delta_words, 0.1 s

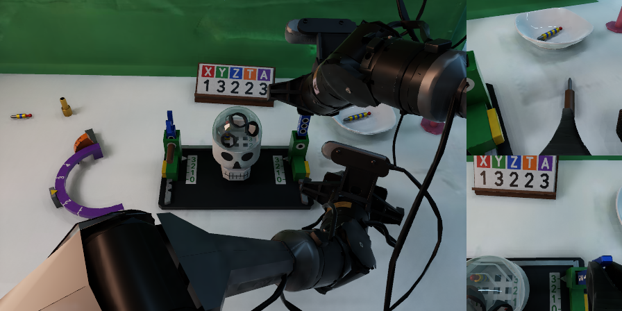R 126 387 459, -2 77 64, 100 1 2, 7. L 210 490 386, 38 42 82, 91 -3 -40, 36. Camera 537, 2 75 67, 100 -3 0

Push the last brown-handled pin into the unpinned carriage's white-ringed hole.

R right 0 tipaway 0 close 7 L left 5 down 13 away 4 ccw 2 tipleft 1 open 1
